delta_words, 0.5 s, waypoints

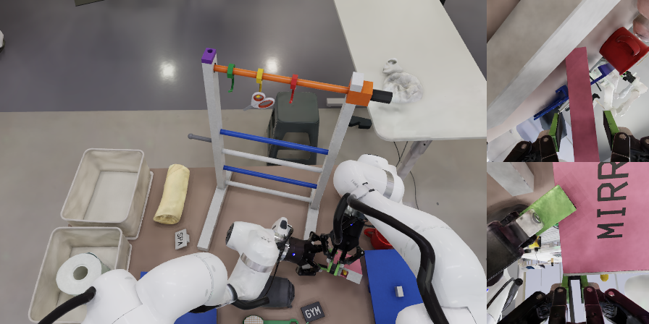R 255 1073 332, -32 59 -74, 91 -1 -41, 16. L 270 1150 385, 91 40 -9, 34 -62 71, 55. Camera 1233, 0 84 55, 100 0 0

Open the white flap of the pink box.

R close 15 L right 12 down 5 tipaway 0
